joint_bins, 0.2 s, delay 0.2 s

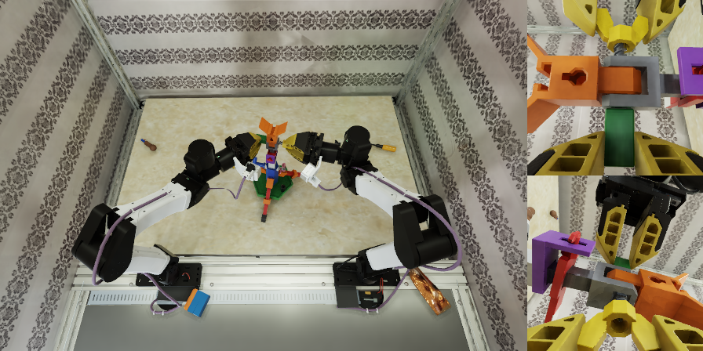R joints 15 81 41 40 -60 -102, 311 -73 279, 25 97 0, -20 5 98, 43. L joints -30 77 40 35 21 89, 324 28 280, 59 -80 -4, -5 1 -100, 19. Camera -173 -11 966, 49 2 -87, 0 -100 -2

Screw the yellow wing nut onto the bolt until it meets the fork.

130 128 127 129 131 131 0 128 128 128 128 128 128 0
